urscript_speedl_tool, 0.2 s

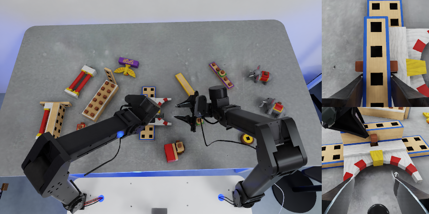R 65 779 327, -90 41 13, 16 3 99, 46. L -77 790 327, 2 83 56, 100 -1 -1, 31. Camera 847, 0 91 41, 100 0 0

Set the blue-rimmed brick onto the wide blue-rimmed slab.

speedl(in_tool([0.000, 0.000, 0.000, 0.00, 0.00, 0.00]), a=5) # right
rq_move(123) # right
speedl(in_tool([-0.007, 0.004, 0.014, 0.00, 0.00, 0.00]), a=5) # left
rq_move(255) # left
